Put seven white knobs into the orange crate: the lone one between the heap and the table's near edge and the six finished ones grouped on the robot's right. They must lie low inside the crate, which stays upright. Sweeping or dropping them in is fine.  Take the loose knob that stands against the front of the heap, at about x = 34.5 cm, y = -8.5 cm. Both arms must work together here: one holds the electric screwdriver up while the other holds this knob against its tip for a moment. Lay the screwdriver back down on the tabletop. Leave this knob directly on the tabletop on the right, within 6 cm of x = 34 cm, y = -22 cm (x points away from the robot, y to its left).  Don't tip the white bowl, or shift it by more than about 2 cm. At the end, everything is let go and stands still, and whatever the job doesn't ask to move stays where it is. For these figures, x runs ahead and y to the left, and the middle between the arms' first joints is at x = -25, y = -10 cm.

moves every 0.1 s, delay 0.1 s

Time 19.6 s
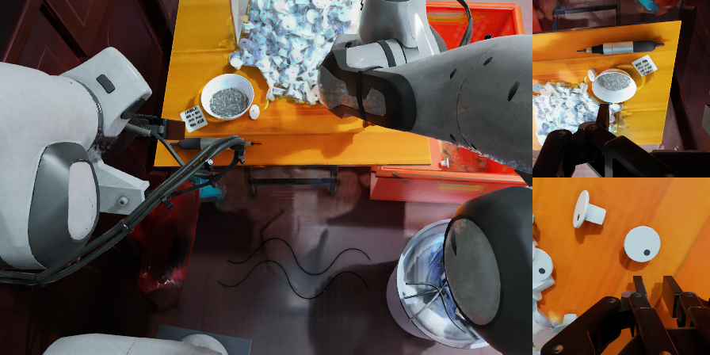C567 R543696369501600499538499408024e555572267 L445634332506589546401500514088e438587182

R546504531
R545505531500501501500
R545506530
R544506529
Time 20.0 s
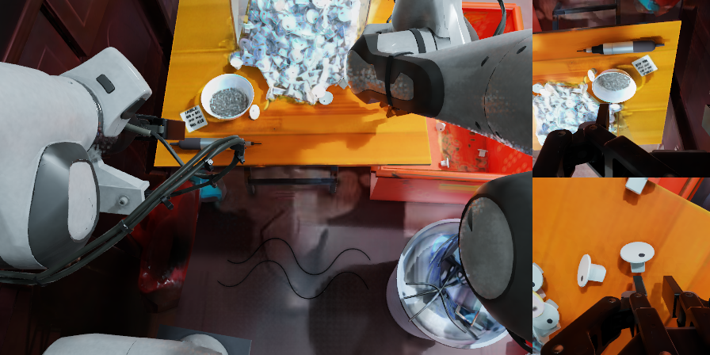C567 R554696374500600501538501407024e558573269 L445634332506589546401500514088e438587182

R544506527
R544505527
R545504526
R546504525
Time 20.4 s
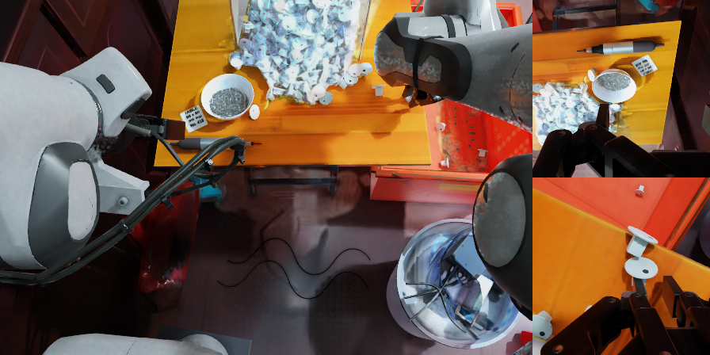C567 R569696380500600501538501407024e563576272 L445634332506589546401500514088e438587182

R545497521
R544491517
R537488514
R531487512
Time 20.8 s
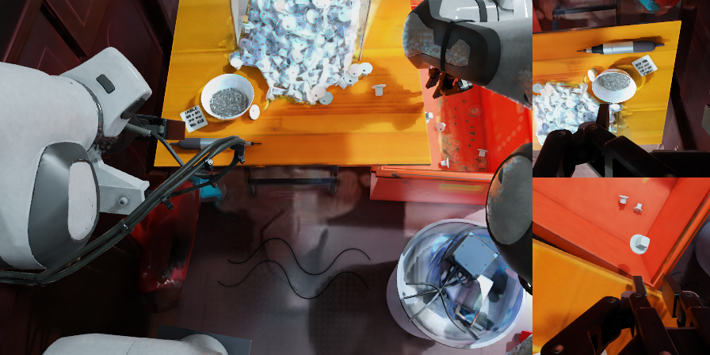C567 R581693383500600501538501407024e566578274 L445634332506589546401500514088e438587182

R521492510
R514496508
R509501507
R506503506
